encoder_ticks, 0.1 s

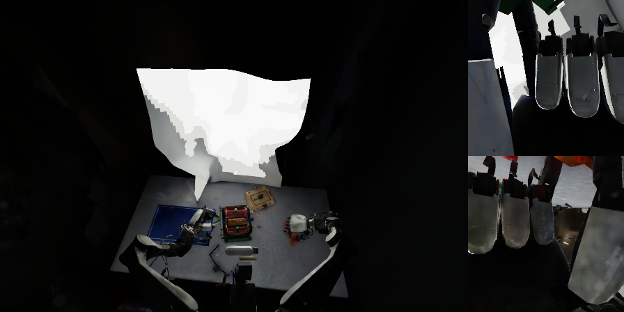R joints -75 -65 106 -49 83 -24, 358 -342 14, -54 24 -81, -44 -90 3, 37, tips 43 103 70, 46 40 77, 26 76 6, 41 75 -7, 54 72 -21. L joints 62 -66 64 -24 -68 9, 421 87 121, 7 -95 31, 100 7 -3, 18, tips 45 -92 66, 45 -48 68, 25 -71 7, 30 -78 -18, 50 -69 -22. Camera -42 23 1209, 64 -3 -77, -3 -100 1
1194,1314,3249,1490,2987,1781,37,43,103,70,46,40,77,26,76,6,41,75,-7,54,72,-21,2750,1300,2776,1772,1280,2156,18,45,-92,66,45,-48,68,25,-71,7,30,-78,-18,50,-69,-22

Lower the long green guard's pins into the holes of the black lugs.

1194,1314,3249,1490,2987,1781,0,43,103,70,46,40,77,26,76,6,41,75,-7,54,72,-21,2745,1270,2809,1789,1261,2140,0,45,-92,66,45,-48,68,25,-71,7,30,-78,-18,50,-69,-22
